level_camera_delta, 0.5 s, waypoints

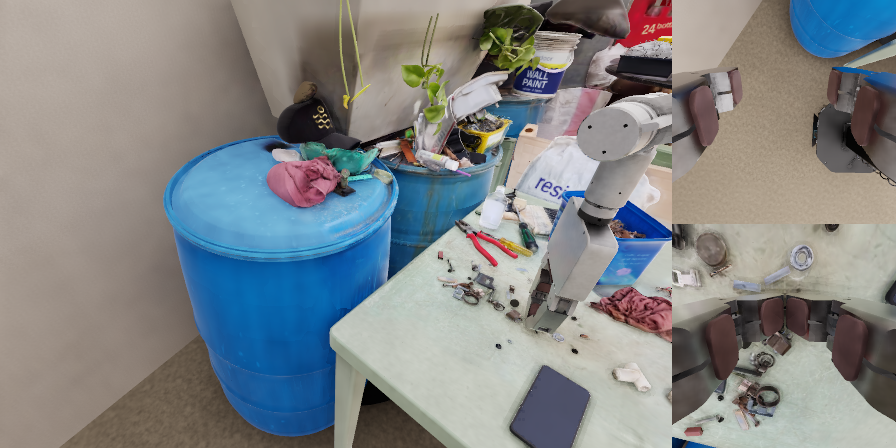R 429 573 452, 0 100 2, -41 2 -91, 12. L -511 307 212, 2 96 30, 100 -2 0, 102. Base. Camera 578, 0 56 83, 100 0 0

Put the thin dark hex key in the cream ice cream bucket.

R493500487500512500501 L501500500500500500500 B500500499
